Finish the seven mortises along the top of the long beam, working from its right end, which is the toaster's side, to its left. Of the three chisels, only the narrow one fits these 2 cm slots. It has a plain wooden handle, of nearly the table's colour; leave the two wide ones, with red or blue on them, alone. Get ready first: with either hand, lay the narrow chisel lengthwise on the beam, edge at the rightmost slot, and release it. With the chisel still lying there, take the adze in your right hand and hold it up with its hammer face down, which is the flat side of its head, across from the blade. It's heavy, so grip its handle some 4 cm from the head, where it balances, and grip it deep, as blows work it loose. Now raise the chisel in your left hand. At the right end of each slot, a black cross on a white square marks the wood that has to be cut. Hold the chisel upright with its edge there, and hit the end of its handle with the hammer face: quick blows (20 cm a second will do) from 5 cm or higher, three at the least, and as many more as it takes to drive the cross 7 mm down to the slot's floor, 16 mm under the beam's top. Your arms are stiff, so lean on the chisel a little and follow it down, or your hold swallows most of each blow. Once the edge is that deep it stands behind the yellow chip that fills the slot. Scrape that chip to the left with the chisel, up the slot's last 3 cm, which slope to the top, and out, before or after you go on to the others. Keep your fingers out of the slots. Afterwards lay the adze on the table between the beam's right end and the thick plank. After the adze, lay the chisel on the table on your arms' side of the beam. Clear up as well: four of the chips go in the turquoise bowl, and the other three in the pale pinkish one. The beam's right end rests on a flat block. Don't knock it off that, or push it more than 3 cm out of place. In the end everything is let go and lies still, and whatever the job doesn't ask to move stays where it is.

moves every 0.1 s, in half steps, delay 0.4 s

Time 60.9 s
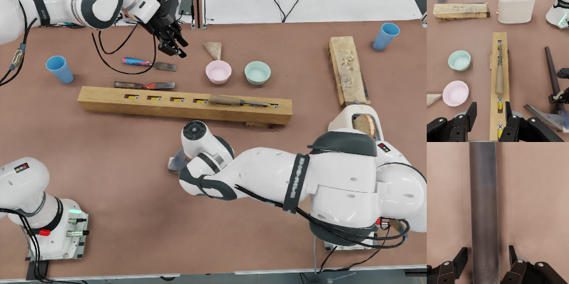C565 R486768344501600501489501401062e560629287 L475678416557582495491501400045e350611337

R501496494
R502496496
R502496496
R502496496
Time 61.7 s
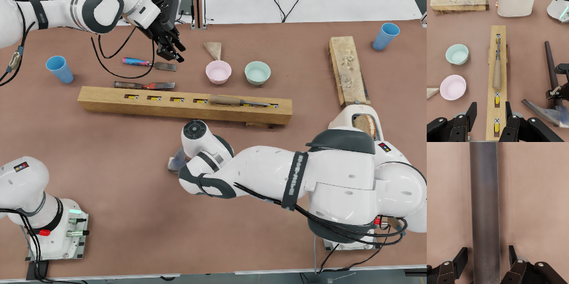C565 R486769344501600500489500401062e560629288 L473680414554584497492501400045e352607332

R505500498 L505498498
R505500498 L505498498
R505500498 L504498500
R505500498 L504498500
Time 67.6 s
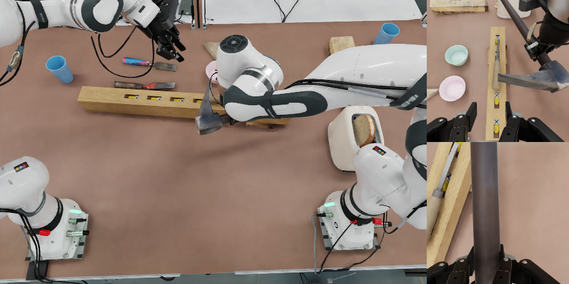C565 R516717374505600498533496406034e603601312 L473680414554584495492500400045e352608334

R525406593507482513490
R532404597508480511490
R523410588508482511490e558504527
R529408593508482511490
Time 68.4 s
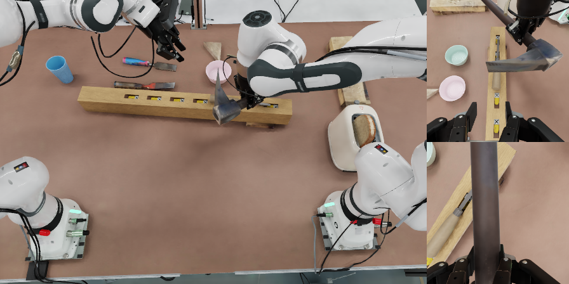C565 R530711386504600495552494415034e618601323 L473680414554584495492500400045e352608334

R529404593512484511490
R540402599512482511490
R549404603511480510490e557510511
R537406595512484508490e546508507
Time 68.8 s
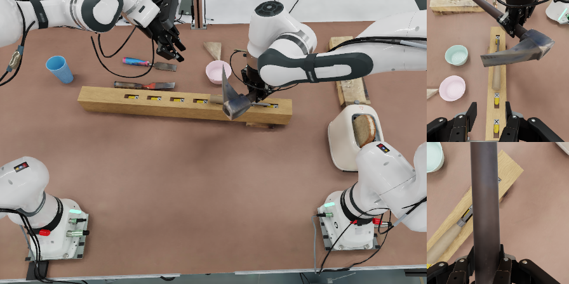C565 R537710392505600495562493421034e624601326 L473680414554584495492500400045e352608334

R546406600513484509490 L512506499
R552406605514480507490 L521512497
R542408595513484509490 L521512497
R551408598513484509490 L544522498
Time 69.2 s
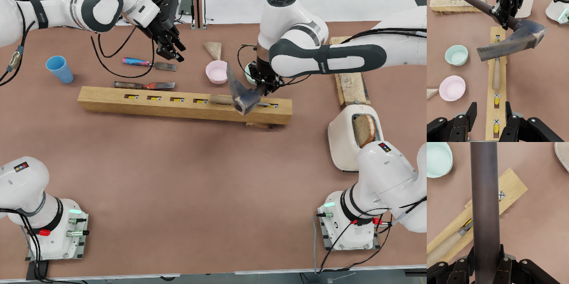C565 R545708398504600494571493430034e630602328 L473680414554584495492500400045e352608334

R559408601513482509490e552512504 L561528499502502496500
R548410591513486509490e543510499 L557524502
R557410596514484507490 L569526501
R566410600514480507490 L575530502498502495500
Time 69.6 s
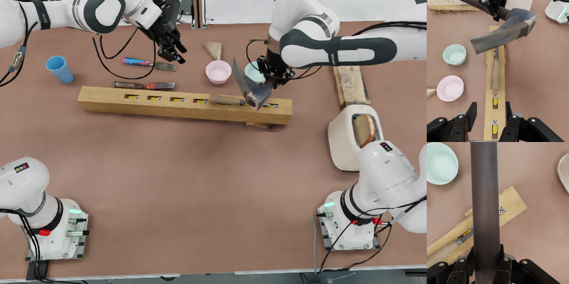C565 R553706404504600494578493438034e635603329 L475682413554584495492499400045e353608334

R552412591515484505490 L565524504496502494500
R562412594514484507490 L575530502496504491500
R570412596514482507490 L580536500496504491500
R559412588514486507490 L571534502496504491500
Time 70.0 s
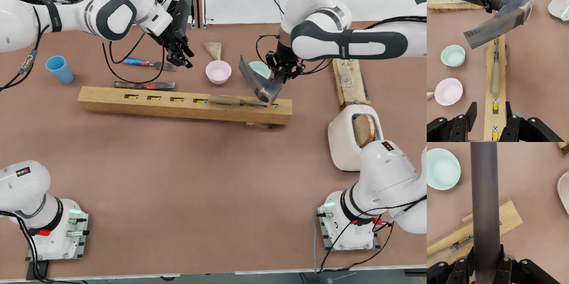C565 R561706409503600493585494447034e640604330 L481686412552585496491501400045e357609336

R568412591514484507490 L579540499496504491500
R571412590516484508490e544514493 L579540499495504493500
R564414586517486506490e538510492 L572536500495504493500
R563414583515488505490 L572536500495504493500
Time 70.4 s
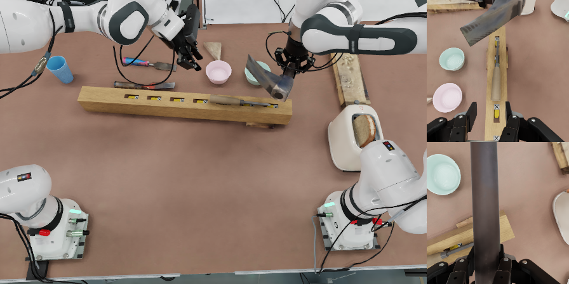C565 R570705414503600493591494458034e644606331 L488689412552586497491502400045e362612340

R558414581516490504490 L566536502495502493500
R552414578516492504490 L562536502495502493500
R546414577516494504490 L555534501495502493500
R542414573516496504490 L552532499495502493500
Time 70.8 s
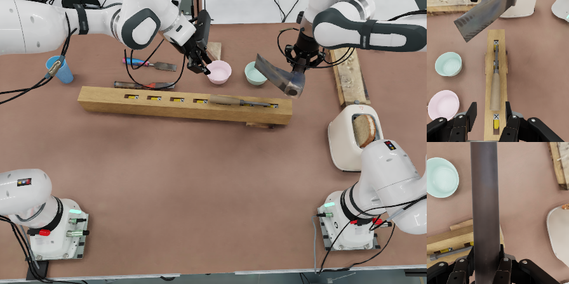C565 R579705418502600493595496468034e649608331 L496693411552585496490502401045e366615344

R535414569516500504490 L542526501496502494500
R531414567516502504490 L538526501496502494500
R529412566516502504490 L538526501496502496500
R531412567516502504490 L538528499496502496500
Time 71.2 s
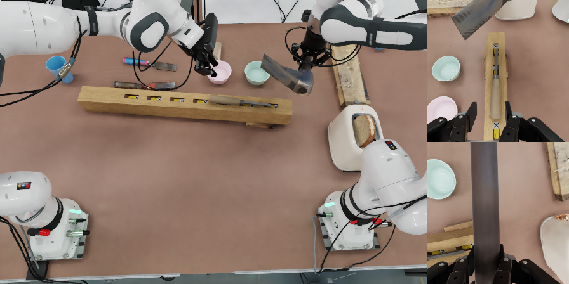C565 R584705421502600493597496475034e652609331 L502696411552585496489501401045e369618347

R533414568517502502490 L541530498496502496500
R533414568517502502490 L542530497496502496500
R529414566517504502490 L535528497496502496500
R526414565517504502490 L530524497496502496500
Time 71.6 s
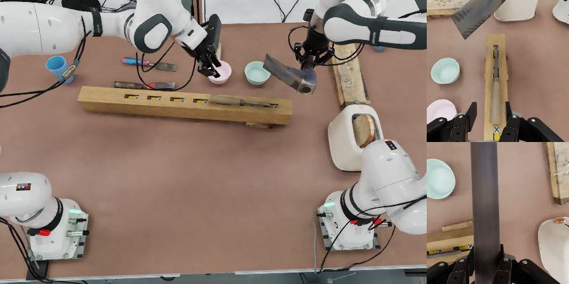C565 R586705422501600493597497478034e653609331 L504697411553585495489501401045e371620349

R524414564517506502490 L527522500496502496500
R522414563517506502490 L524522501496500496500
R522414563516506504490 L523522498
R518418558516506504490 L523524498
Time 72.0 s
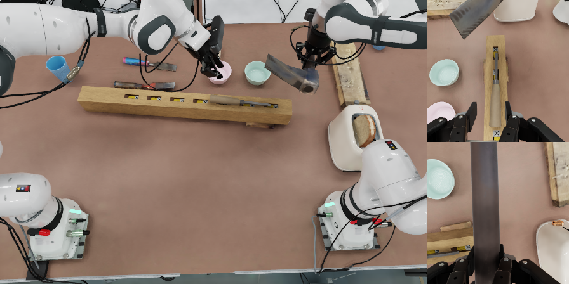C565 R588705422501600493598497480034e654610331 L506698411553585495489501401045e372621349

R512432547513506505490 L523522498
R506452532509504505490 L518516500
R501478516 L511508501
R496496504
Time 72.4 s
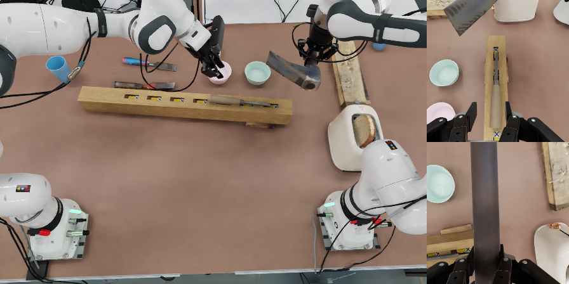C565 R589702425502600495598497479034e654610331 L507698411553585495489501401045e373621350

R493506496 L497494501
R493508496 L496492500
R493508496 L495492497
R494508499 L494496495
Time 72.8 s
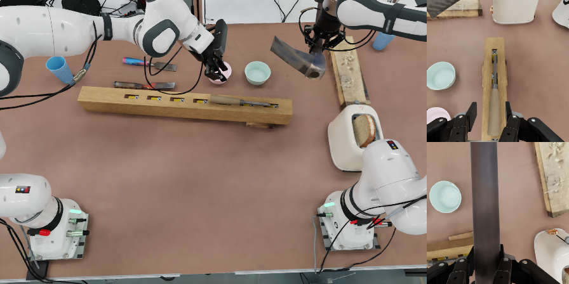C565 R591693431499600500597501477034e656611330 L510702410555583493489499401045e374624353

R496506500 L494496495
R496504503 L494496495
R498502504 L494498495
R500500504 L494498495
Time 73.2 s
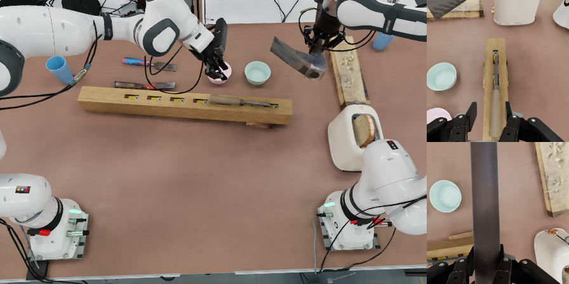C565 R591694430499600500597500477034e656611330 L510701411555583493489499401045e374625353

R502500505 L494502495
R502500505 L492504494
R502502505 L494506495
R503502504 L493504496
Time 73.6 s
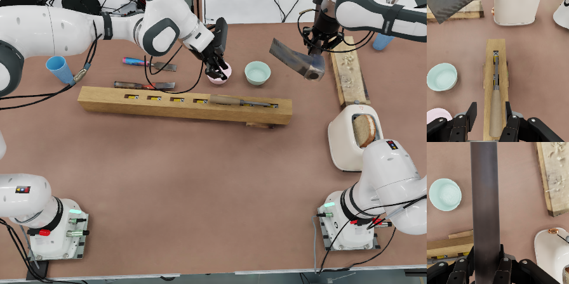C565 R590694429500600499598500478034e656611330 L510700411555583494489500401045e374624353

L494502499
L495500502
L496500503
hold
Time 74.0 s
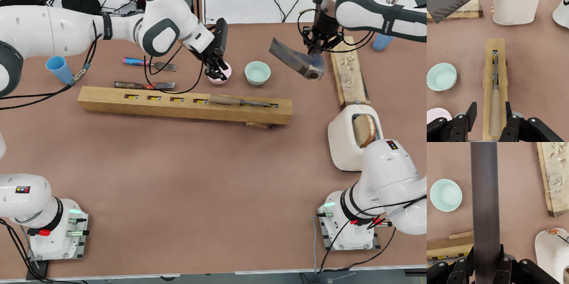C565 R590694430499600500598501478034e656611330 L510701410555583493488500401045e374624352

hold
hold
hold
R501498498e495496497
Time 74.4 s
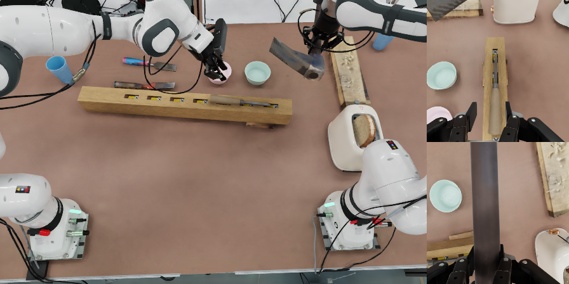C565 R591694430499600500597501477034e656611330 L509701411554584494489500401045e374624352

R502496492497500501490e496494491
R505490482496500504490e496492482
R509482469491500509490e496488469
R512472450486498515490e497482453
R513464435480496521490e493478438
R513458421478492525490e489474429
R508456414477492529490e482472424
R497454409477490533490e475470420
R487454406476490539490e468472421
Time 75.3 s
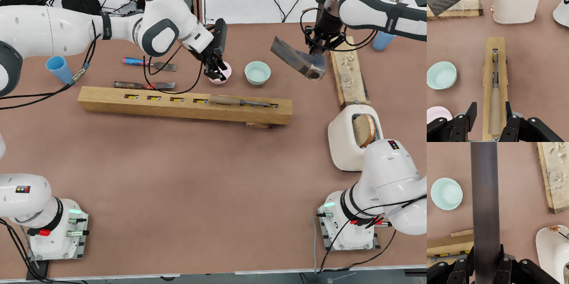C565 R591693428495600497597504476034e656610327 L509701411554584494489500401045e374624352

R477452408477490545490e460472424
R468452412479492550490e454474427
R459450421481494555490e451476433
R452446431484494562490e448480440
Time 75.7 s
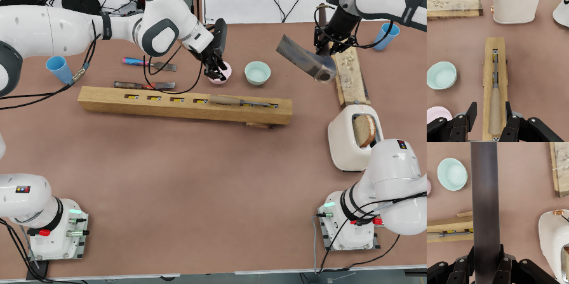C565 R592686417483598488597515478034e655606317 L509701411554584494489500401045e374624352

R446442443487496565490e445482450
R443438458492500570490e443484458
R444432474496504574490e444486465
R448428492501508577490e446490473
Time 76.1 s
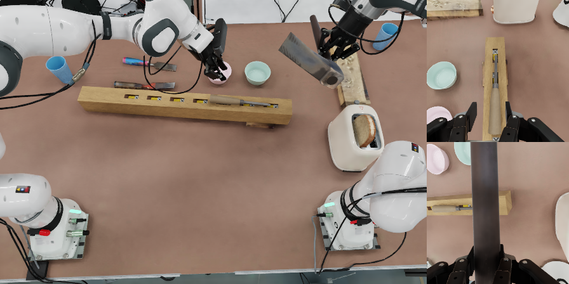C565 R588681406463591478592533480034e648602308 L509701411554584494489500401045e374624352

R455422509507512580490e451492482
R465416525513518581490e456494489
R477410540517522581490e460496495
R492406552520526580490e466496501
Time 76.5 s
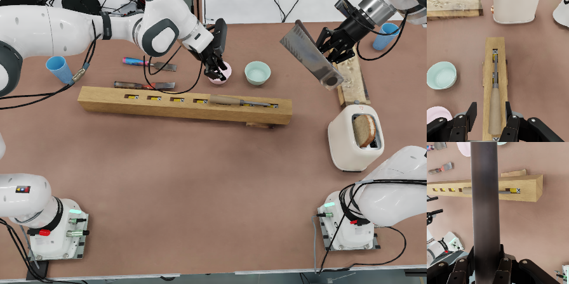C565 R580676402440576475580557481034e638600303 L509701411554584494489500401045e374624352

R507402562524530577490e471498503
R521400569526534573490e478498507
R534400571528536568490e483500507
R544402567528536564490e488500505
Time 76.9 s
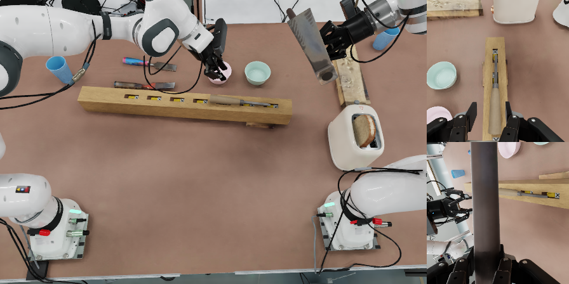C565 R574671407418554483557580481034e630598304 L509701411554584494489500401045e374624352

R552404562528534559490e491500504
R555406555527532554490e495500502
R557412547523530548490e496500498
R552416535519526541490e498500495
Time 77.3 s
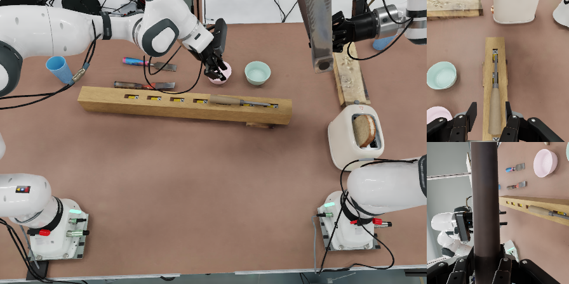C565 R575665417405531501531594487034e626598308 L509701411554584494489500401045e374624352

R543422522516520535490e499498488
R533428510512514529490e499498484
R526432502510512525490
R522432500508510524490
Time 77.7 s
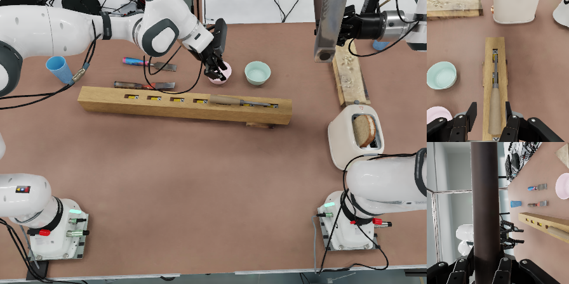C565 R580660426402515515514599494034e625598311 L509701411554584494489500401045e374624352

R522434500508510524490
R522434500508510524490
R524434501508510524490
R525440499505510521490
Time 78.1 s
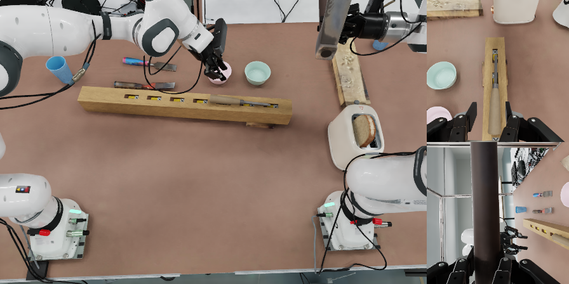C565 R582659428402511518511599497034e625598312 L509701411554584493489499401045e374624352

R519452498504508515490
R511466496502506510490
R500480496502504505490
R496492496
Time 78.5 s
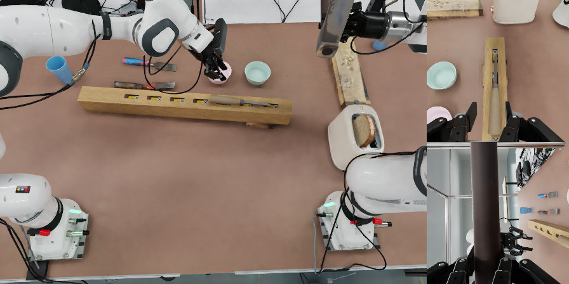C565 R583656428402506520506600498034e625598311 L509701411554584493489499401045e374624352

R494500499
R495504502
R497504505
R496504507
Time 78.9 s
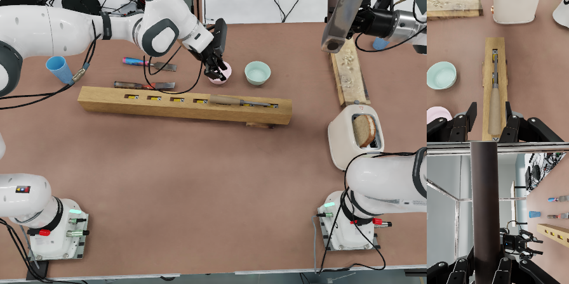C565 R586651428403500523500600501034e625598310 L509701411554584493489499401045e374624352

R498502508
R498502508
R501504507
R503504508
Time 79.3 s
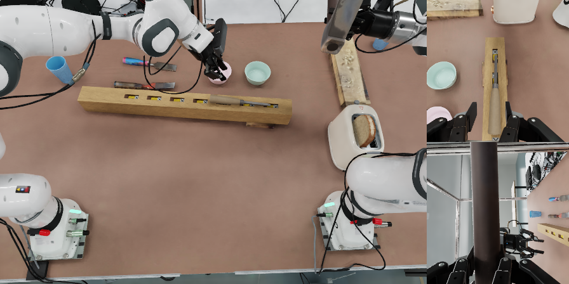C565 R585651427403499523500600500034e624598308 L509701411554584493489499401045e374624352

R504502506
R502502505
R500500504
R500500504
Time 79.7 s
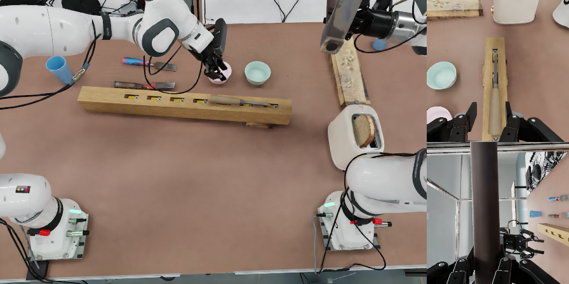C565 R585651427403500523500600500034e624598308 L509701411554584493489499401045e374624352

hold
L508510497
L517522497
L531546496
L544566498
L555580501
L562586507
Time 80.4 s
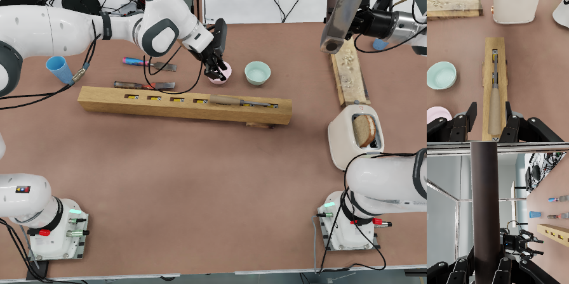C565 R585651428403500523500600500034e624598309 L509701410554584493489499401045e374624352

L563586512
L563584514
L562582516506498501500
L561582517506498501500
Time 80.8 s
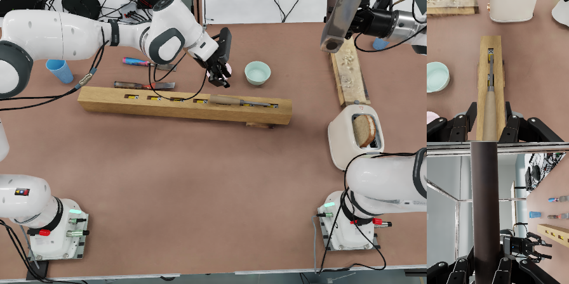C565 R585651428403500523500600500034e625598309 L514709407554583491488498401045e378627354

L561580517506498501500
L559576516507498499500
L545556518507498499500
L540550518506498501500
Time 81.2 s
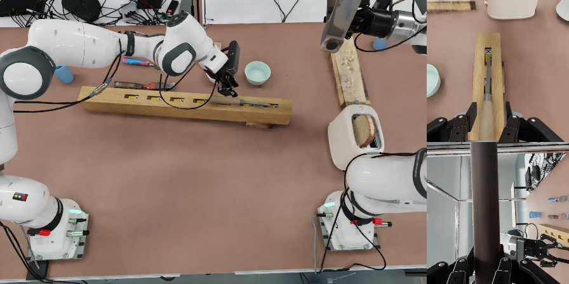C565 R585651428403500523500600500034e625598309 L522721406554583490487497401045e385635358

L535544520506498501500
L528536521508496502500
L527536518508496502500
L526534515508498502500
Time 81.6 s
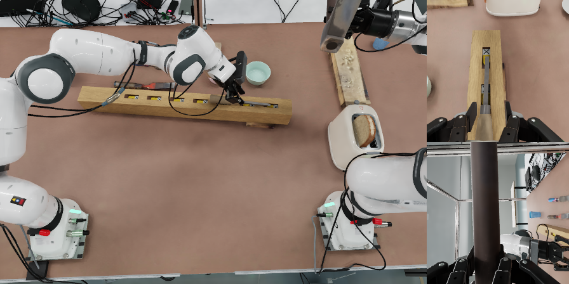C565 R585651428403500523500600500034e625598309 L529731405555583490487497401045e392643359

L526532515508498502500
L523528516508498502500
L520526517508498502500
L519524516508498502500
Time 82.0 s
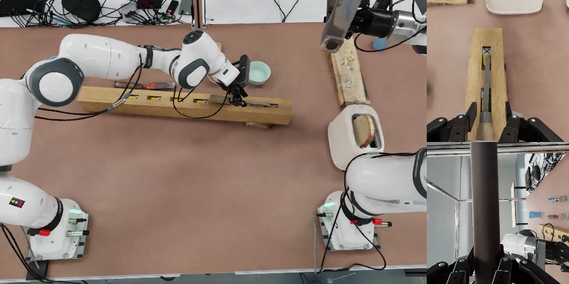C565 R585651428403500523500600500034e625598309 L532736406555583490488496401045e395647360

L519524516508498502500
L519524516508498502500
L515522514508498502500
L512518515508498502500
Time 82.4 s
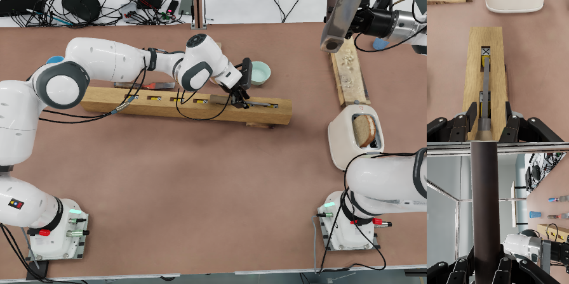C565 R585651428403500523500600500034e625598309 L534739405555583490487496401045e397650360

L510514516508498502500
L508510515508498502500
L507510517508498502500
L506510514508498502500
